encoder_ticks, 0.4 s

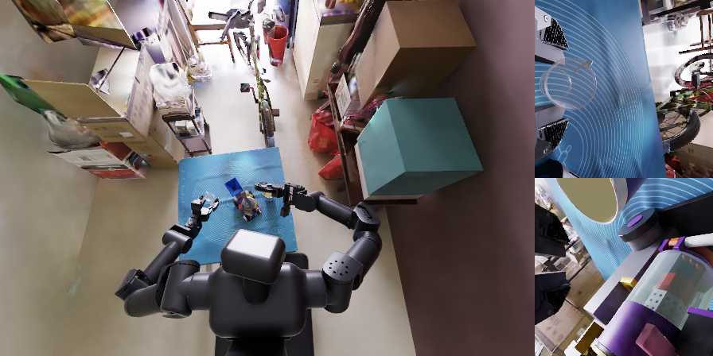R joints -50 -45 82 -93 78 -11 -3, 468 18 179, 38 81 -46, -41 59 70, 16. L joints 15 52 -22 -103 47 6 13, 428 298 87, 80 -18 -57, -21 -98 0, 42. Camera 74 -34 1341, 35 0 -94, -2 -100 -1
1476,1540,2985,989,2932,1924,2011,16,2222,2642,1800,874,2582,2122,2190,42

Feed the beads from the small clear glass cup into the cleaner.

1476,1540,2985,989,2932,1924,2011,17,2183,2584,1799,855,2643,2235,2320,0
